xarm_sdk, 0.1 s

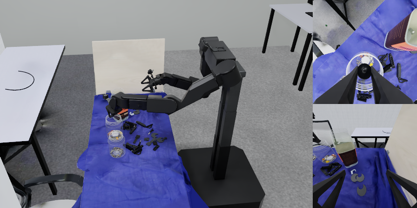R 452 -223 185, 94 2 -34, 2 -100 0, 99. L 666 79 165, 30 -27 -91, -71 -71 -2, 31. Camera 528 1575 1260, -8 -82 -56, -100 10 0
right.set_servo_cartesian([451.9, -223.3, 184.8, 179.5, -70.2, 1.8])
right.set_gripper_position(845)
left.set_servo_cartesian([666.3, 78.5, 164.9, -178.4, -24.0, -45.7])
left.set_gripper_position(260)

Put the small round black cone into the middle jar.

right.set_servo_cartesian([452.5, -223.8, 187.1, 179.5, -70.3, 1.7])
right.set_gripper_position(843)
left.set_servo_cartesian([664.7, 80.4, 150.7, -180.2, -23.5, -44.5])
left.set_gripper_position(412)
